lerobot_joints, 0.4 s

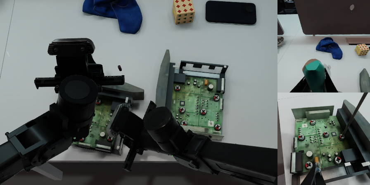R joints 54 95 40 22 -9 -11, 230 70 64, 33 77 -55, 92 -39 1, 0. L joints -48 69 53 -5 -47 -14, 337 126 259, 95 2 -31, 2 -100 -1, 20. Camera 11 -2 847, 38 2 -93, 0 -100 -2
{"right_j1.pos": 54.1, "right_j2.pos": 95.0, "right_j3.pos": 40.2, "right_j4.pos": 22.4, "right_j5.pos": -8.9, "right_j6.pos": -10.5, "right_grip.pos": 0, "left_j1.pos": -48.0, "left_j2.pos": 68.5, "left_j3.pos": 52.5, "left_j4.pos": -4.7, "left_j5.pos": -47.3, "left_j6.pos": -14.3, "left_grip.pos": 22}

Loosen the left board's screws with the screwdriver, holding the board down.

{"right_j1.pos": 54.0, "right_j2.pos": 95.3, "right_j3.pos": 39.9, "right_j4.pos": 20.5, "right_j5.pos": -8.3, "right_j6.pos": -10.4, "right_grip.pos": 0, "left_j1.pos": -48.3, "left_j2.pos": 68.5, "left_j3.pos": 53.9, "left_j4.pos": -6.3, "left_j5.pos": -48.9, "left_j6.pos": -14.4, "left_grip.pos": 0}
